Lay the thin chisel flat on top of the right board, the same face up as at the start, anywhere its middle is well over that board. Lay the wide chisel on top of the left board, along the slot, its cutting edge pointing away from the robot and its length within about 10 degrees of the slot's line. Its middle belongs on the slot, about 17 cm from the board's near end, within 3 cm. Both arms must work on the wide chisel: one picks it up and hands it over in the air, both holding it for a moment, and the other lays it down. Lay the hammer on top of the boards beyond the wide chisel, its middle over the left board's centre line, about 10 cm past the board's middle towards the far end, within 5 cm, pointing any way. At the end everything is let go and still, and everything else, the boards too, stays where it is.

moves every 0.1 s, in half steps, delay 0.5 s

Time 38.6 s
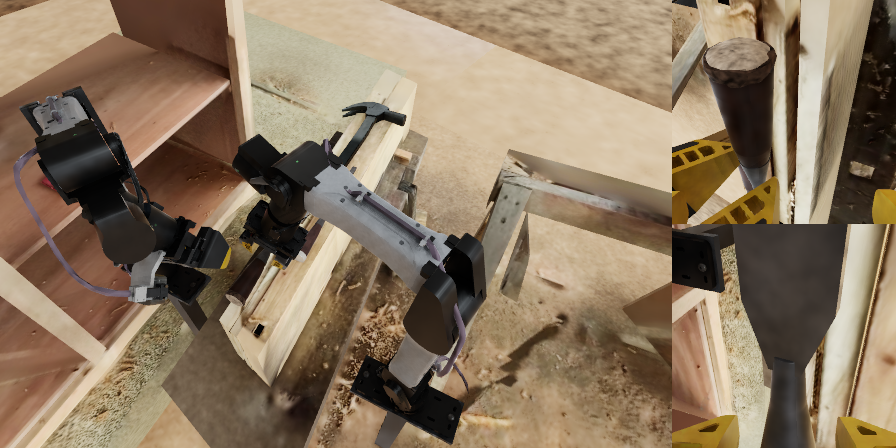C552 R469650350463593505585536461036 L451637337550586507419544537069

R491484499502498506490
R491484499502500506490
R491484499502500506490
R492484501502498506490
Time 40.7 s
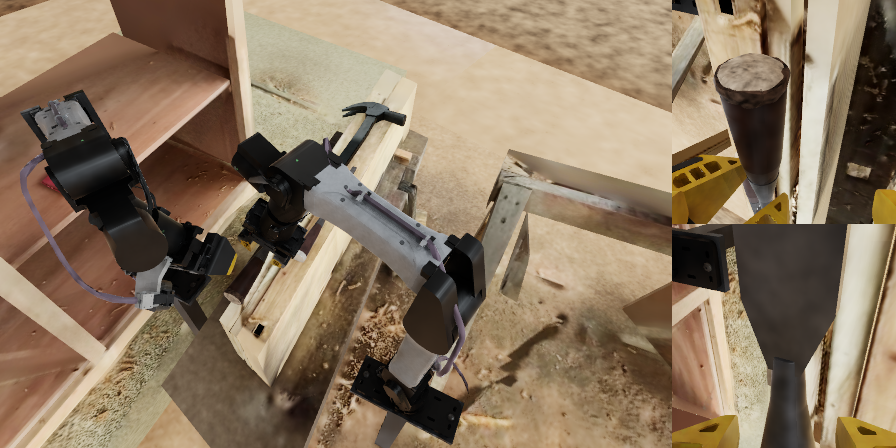C552 R468649350462592505584537461036 L454638334545589510416538538069

R494486500 L515522501
R494488500 L510522505504504505500
R497492499 L508520505503504503500
R497494497 L508518504
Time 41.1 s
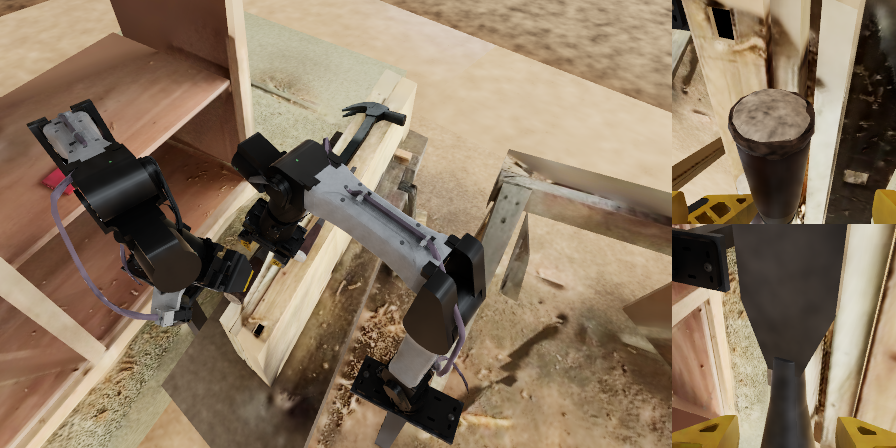C552 R468649350462592505584537461036 L458642332537592513413530540069

R499496496 L508520505
R499496496 L507516508
R499496496 L507514508
R499496496 L505508509
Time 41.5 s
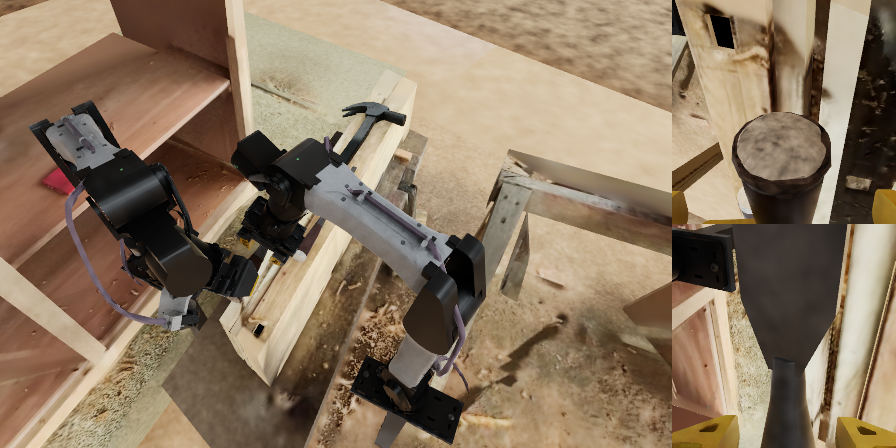C552 R468648350461592506584538461036 L460644331537592512413529540069

R499496496 L503502508
R499496498 L500498506500502500460
R499496498 L500496506500502500460
R499496498 L500496506500500500460
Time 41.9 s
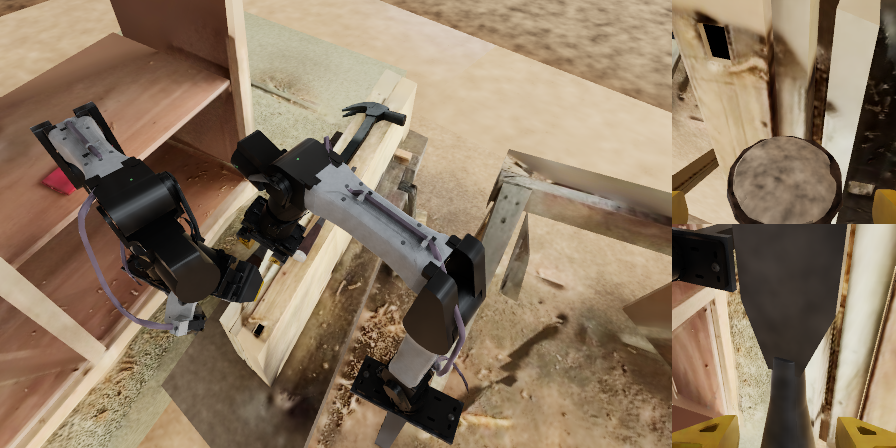C552 R468648350461592506584538461036 L461648331536592513413528541069

R497496499 L502494506499500498464
R497496499 L504494505499500498465
R497496499 L504494505499500498465
R497496499 L504494505
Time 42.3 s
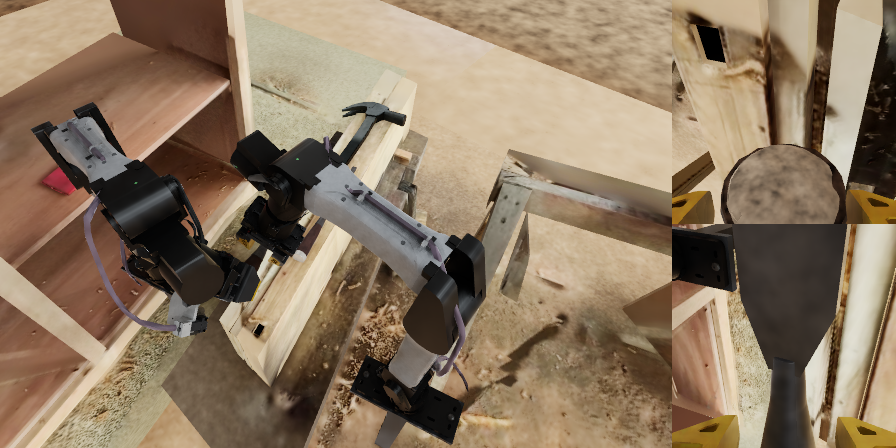C552 R468648350461592506584538461036 L461649332535593513413527541042

R497496499 L504494505
R497496499 L504494505
R497496499 L504494505
R498496501 L504494505
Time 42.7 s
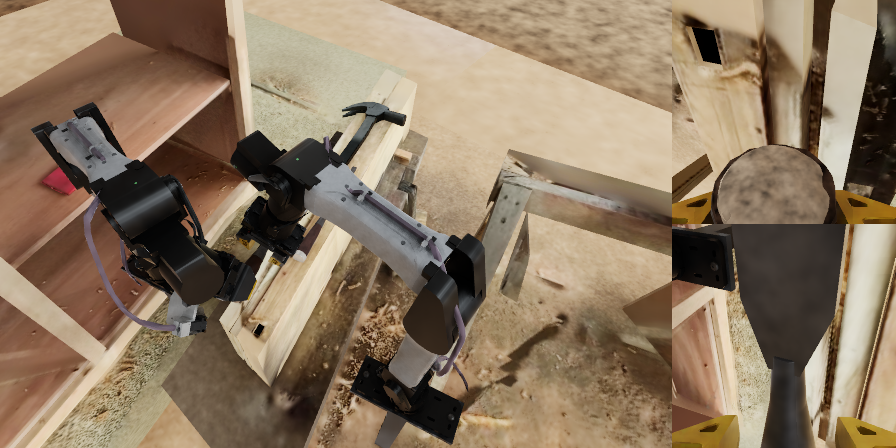C552 R468648350461592506584538461036 L461649332535593513413527541036

R497496499 L503496503
R497496499 L503496503
R498496501 L503496503
R499496498 L503496503
R499496498 L503496503
R497496499 L503496503
R497496499 L503496503
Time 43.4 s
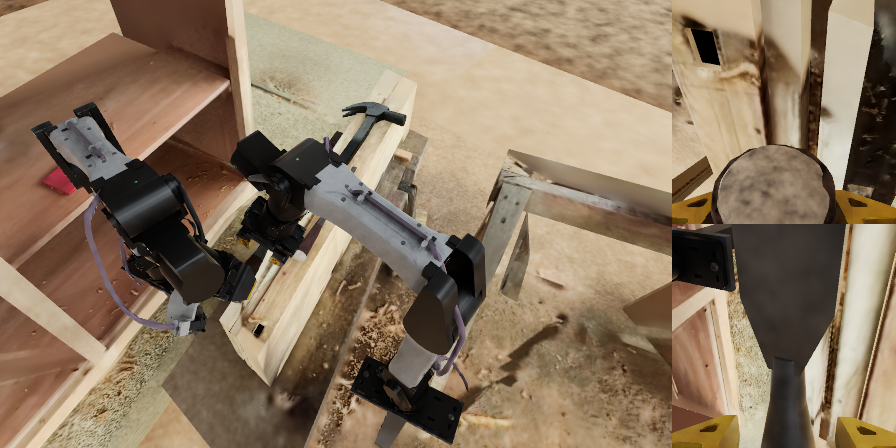C552 R468648350461592506583538460036 L461649332535593513413527542036

R499496498 L503496503
R498496501 L503496503
R498496501 L503496503
R499496498 L503496503
R497496499 L503496503
R497496499 L503496503
R499496498 L503496503
R497496499503496501536 L503496503
R497496499503496501535 L503496501
R499498498501496502528 L503498501501500497466
R509510497 L495500493500504500467
R511514500497498492500 L495502491501504502467
R511516500499500492500 L493502492501504502467
R523488500499500492500 L493502492
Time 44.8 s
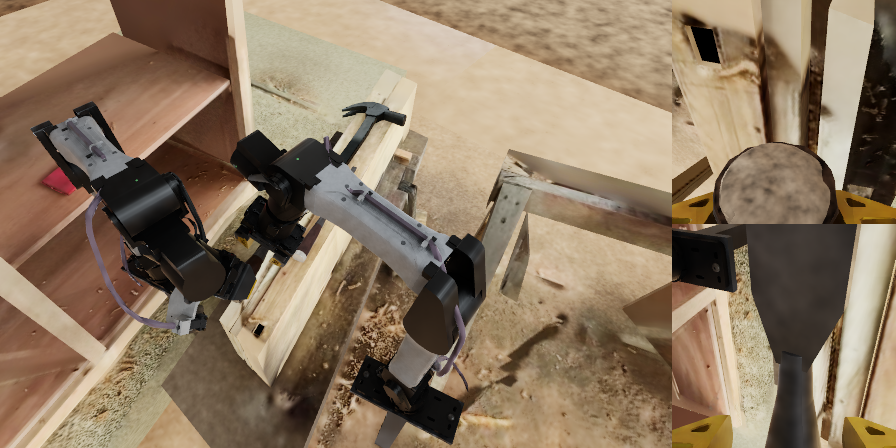C552 R467647350460591507583540460055 L461649332535593513413527541034

R537464497499500492500 L493502492
R536460500500500494500 L493502492
R552472496504498501500 L493518486
R571486489504500505500 L493536481499502503490
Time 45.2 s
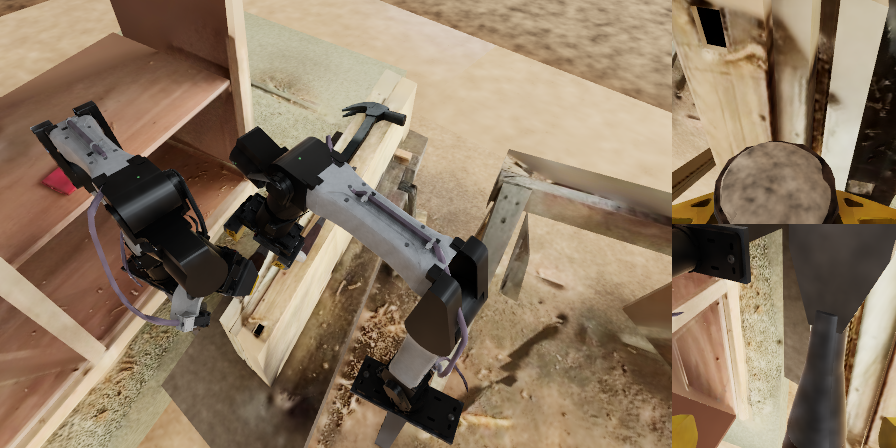C552 R466645350457590507582542461070 L462648333536592513413528540033

R577492483504498505500 L492544484
R581512472505496507500 L488550490504500505490
R579536471503496509500 L487546488
R575544473503496509500 L487542488
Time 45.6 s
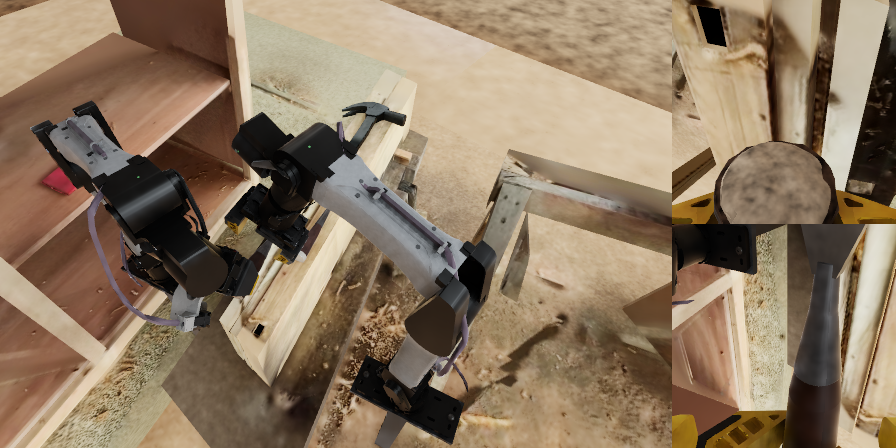C552 R469637348455589508581544462070 L462648333536592513413528540033

R552538479499494504500 L486532492
R541538483499492503500 L487526494
R536542487496494501500 L488522496
R538544486496496501500 L488520496
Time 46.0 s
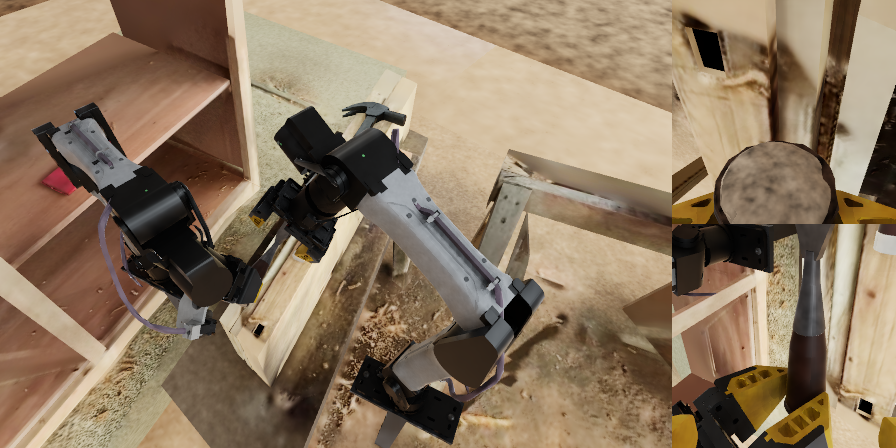C552 R480631345446583515575555464070 L463653332537592513413529539033

R534536488499494503500 L488520496
R526536490496494501500 L487518494
R523538492496494499500 L487518494
R521536492493494498500 L487518494
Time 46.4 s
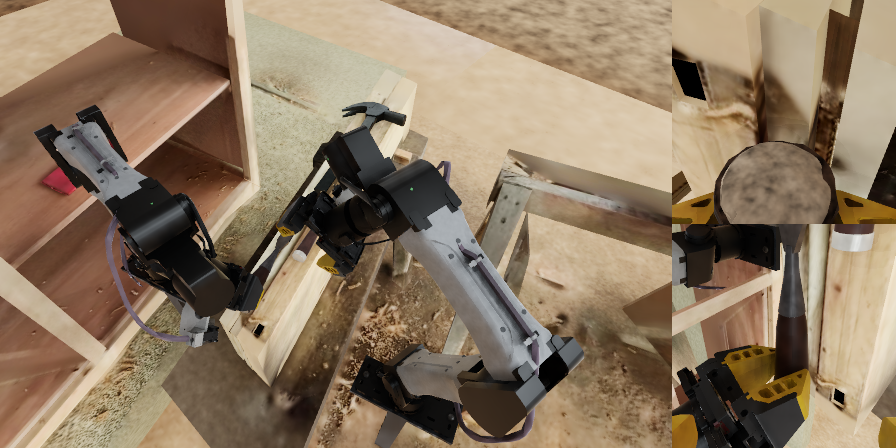C552 R488631341439577519570564467070 L463657331536592513412529539033

R521538492492496496500 L488518496
R521540492492496496500 L488516496
R518540491492496496500 L488516496
R515538495490496495500 L487514494
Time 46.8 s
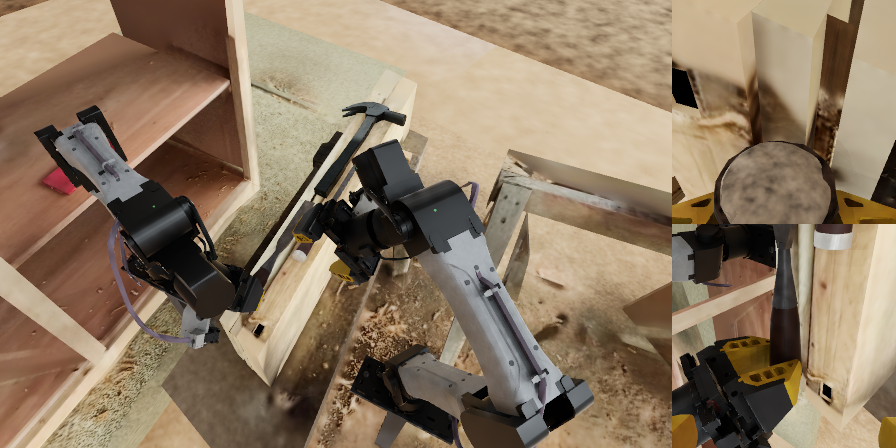C552 R493631339434572522566569470070 L463658331536592513412529539033

R509538497489496493500 L488514496
R508538497489498493500 L488512496
R508538499488498491500 L487512494
R508536499488500491500 L487512494
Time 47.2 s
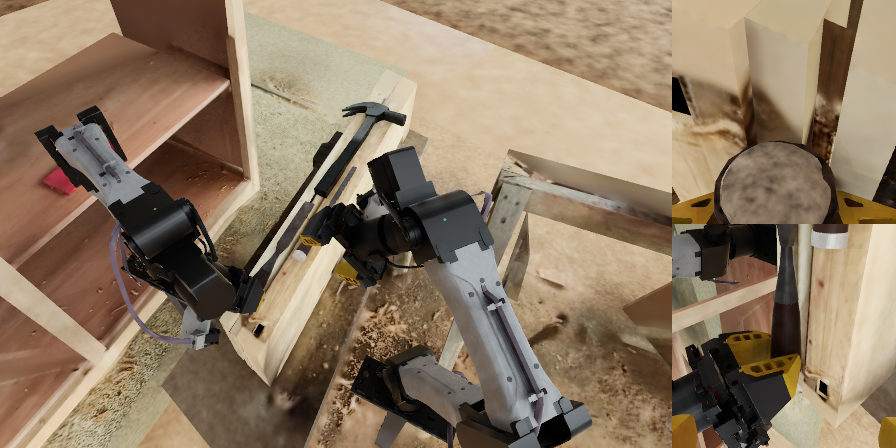C552 R496631338432569523564572472070 L463659331536592513412529539033

R507536502488500491500 L488512496
R507536502486500492500 L488512496
R507536502486500492500 L488512496
R507536502486500492500 L488512496
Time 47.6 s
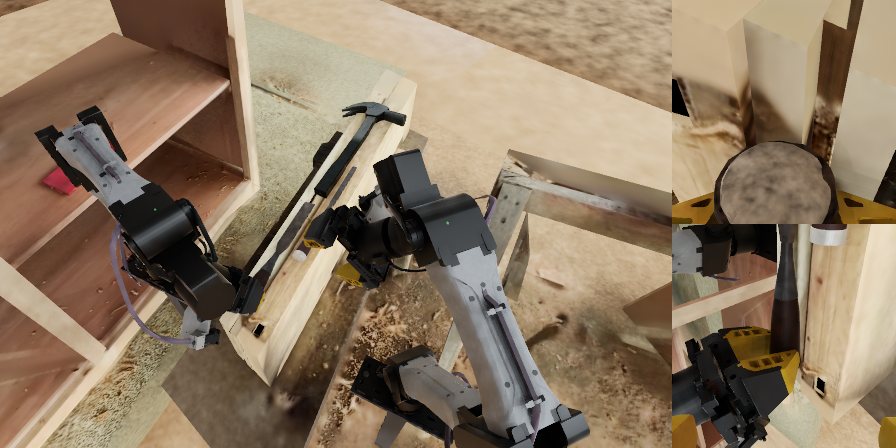C552 R496632337431568523563573474070 L463659331536592513412529538033

R507536502488500491500 L488512496
R507536502488500491500 L490512495
R507532502489500493500 L490512495
R507530502491500493500 L490512497500500506490
R505528502491500493500 L490512495500500506490
R505528502491500493500 L492512495500502506490
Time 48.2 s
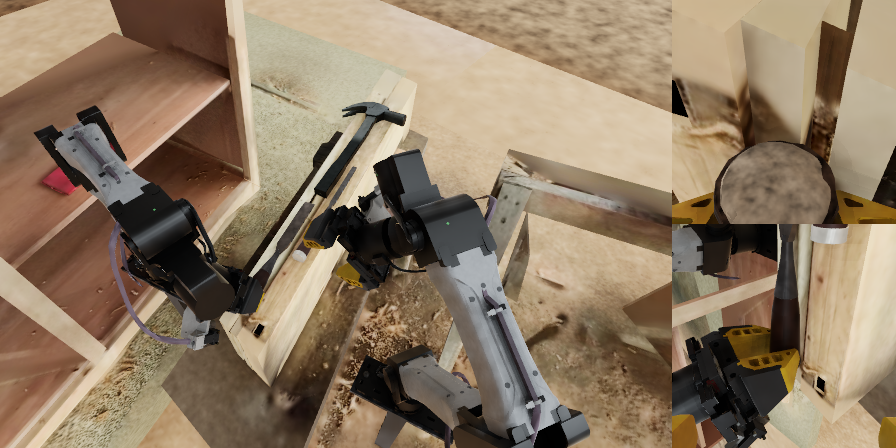C552 R496632337431569522563573474070 L463659331537592513413529539033

R505528502491500493500 L492512496500502506490
R505528502491500493500 L492512496500502506490
R505528502491500493500 L490512495500502506490
R505528502492500495500 L490512495500502506490
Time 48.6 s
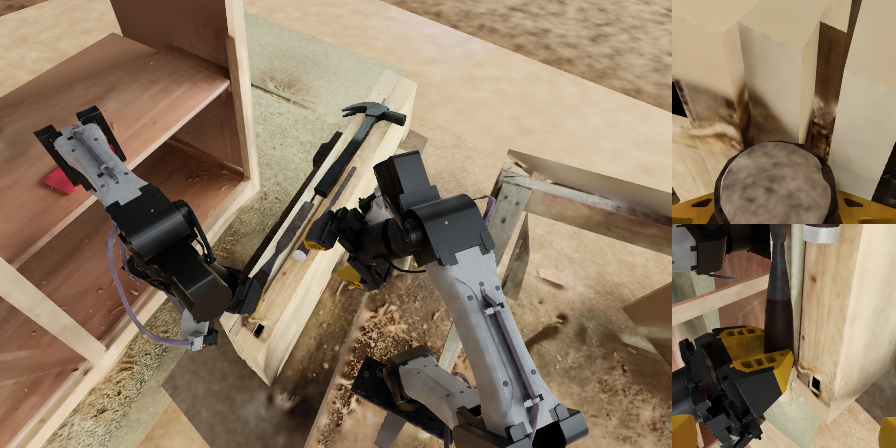C552 R497633337431569522564572473070 L463659331538592514413530539033

R505522502492502495500 L492512495500502506490
R505512502 L492512496500502506490
R504508501 L492512495500502506490
R503506503 L490512495500502506490
R503506503 L492512496500502506490
R503506503 L492512496500502506490
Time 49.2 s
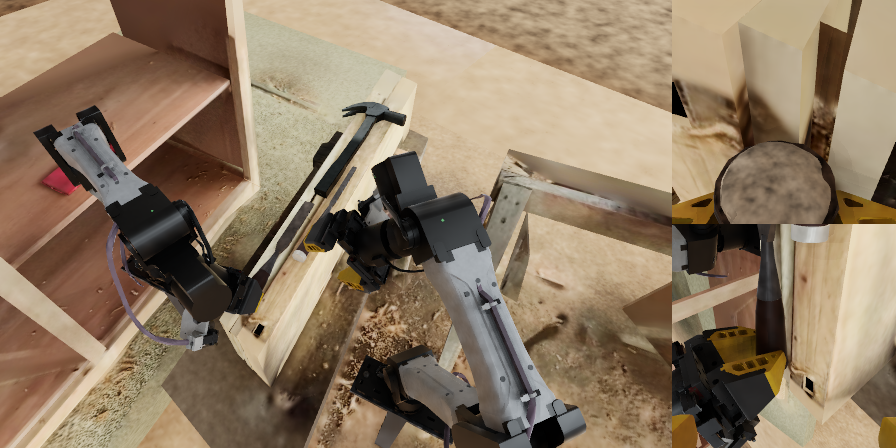C552 R497635337432571519565570471070 L463659331538592514413530539033

R503506501 L490512495500502506490
R503506501 L490512495500502506490
R504506501 L492512496500502506537
R504506501 L492512496500502506537
R503506501 L492512495500502506530
R503506501 L486518497502502510500
R503506501 L486518497500502513500
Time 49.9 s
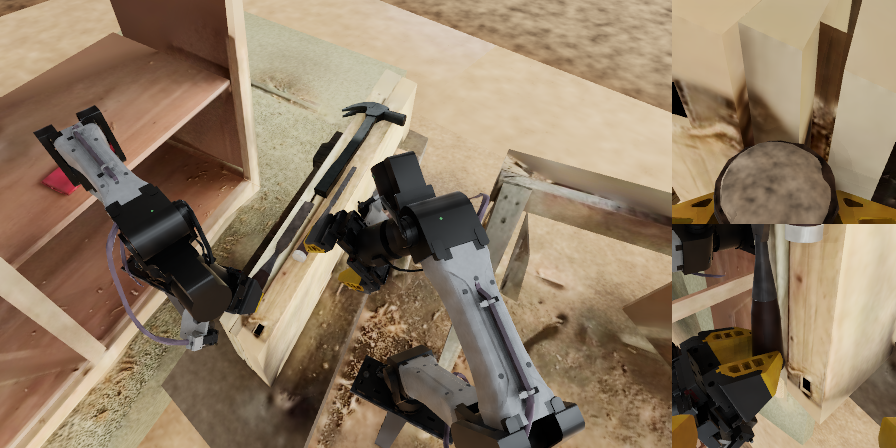C552 R497635337432571519565570471070 L463659331538592514413530539033

R503506501 L486518497500502513500
R503506501 L486518497500502513500
R503506501 L482492496500502513500
R503504501 L478466493500502513500
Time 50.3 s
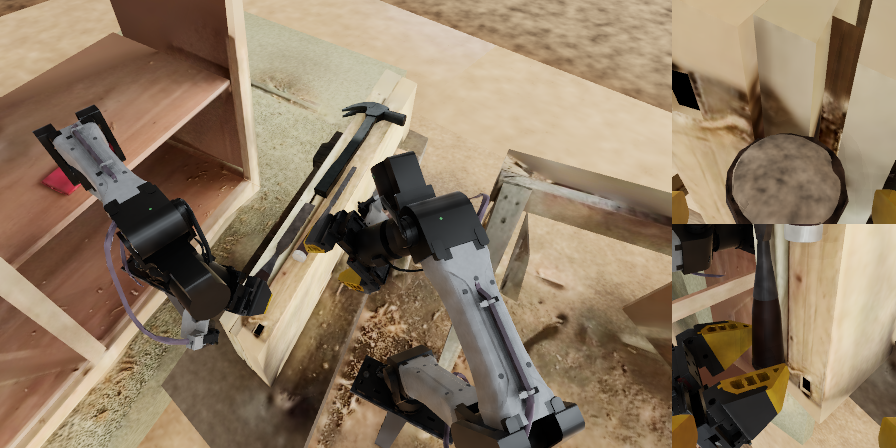C552 R497635337432571519565570470070 L463659331540591513414532539069

L480436486495502504500
L484424478490500497500
L462438495487500488500
L447446507484498478500
L446460515485498478500
L461474521491494480500
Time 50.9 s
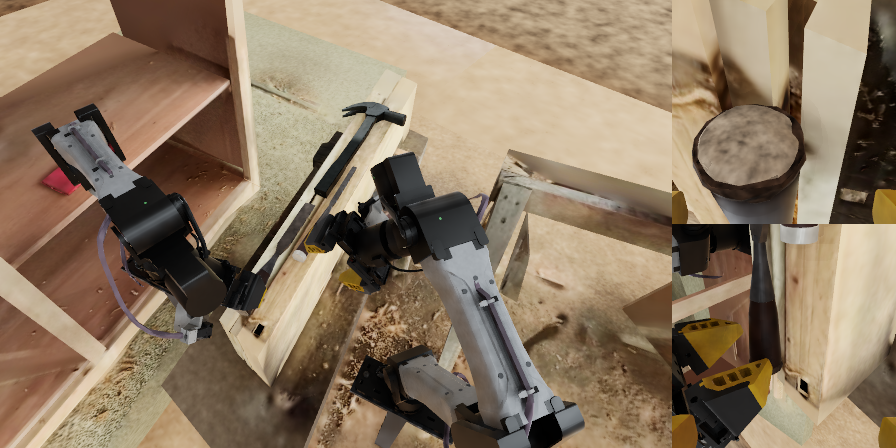C552 R497636337433572519566569470070 L460655333537592516413528541069

L476492517498492488500
L485502512499494492500
L487502511500494494500
L486498509499496492500
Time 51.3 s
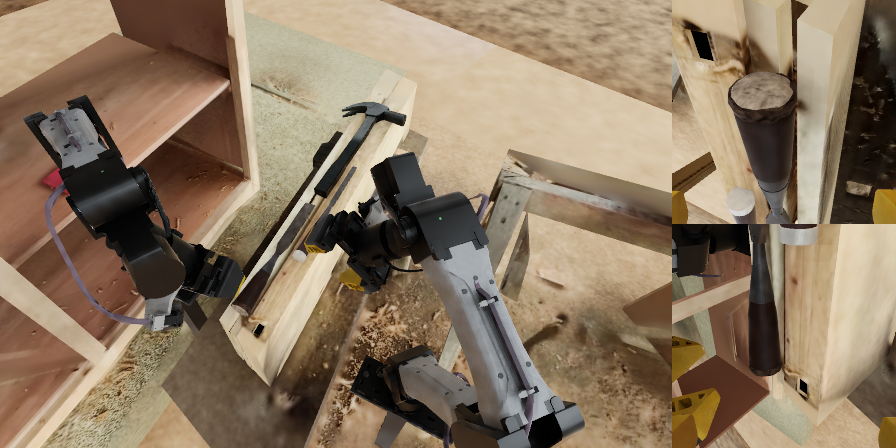C552 R497636337433572519566569470070 L453644332544589508417537541069

L488496507497496492500
L488498509500496494500
L490500508
L494502507
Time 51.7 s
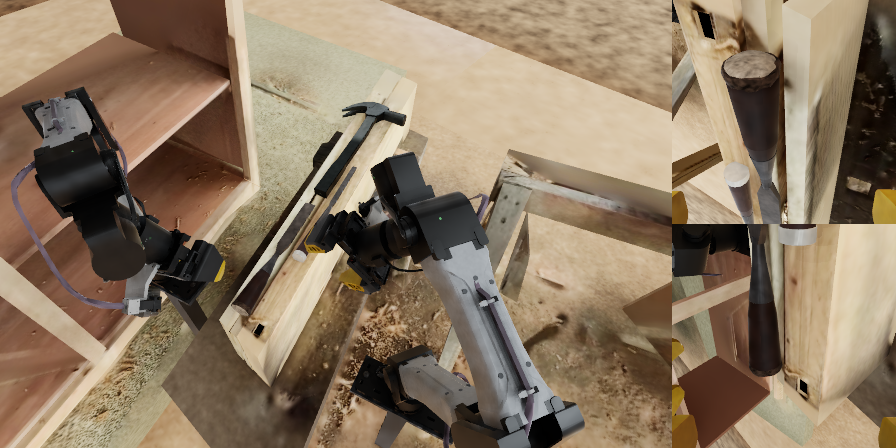C552 R497636337433572519566569470070 L448641335551586505419545538069

L499504503
L501506502
L500506500
L498506501
